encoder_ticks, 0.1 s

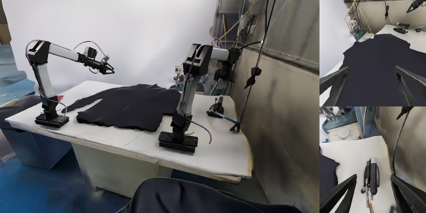R joints -34 104 93 -44 -15 -20, 418 -624 228, 61 -9 -79, -15 -99 0, 71. L joints -16 94 67 -6 38 22, 412 177 250, 48 -77 -43, -85 -53 -1, 89. Camera -651 -476 595, 85 23 -48, 26 -97 0
1666,3235,3105,1553,1873,1819,71,1872,3112,2808,1983,2476,2295,89

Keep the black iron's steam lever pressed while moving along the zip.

1664,3239,3118,1451,1898,1815,71,1872,3112,2808,1983,2476,2295,90
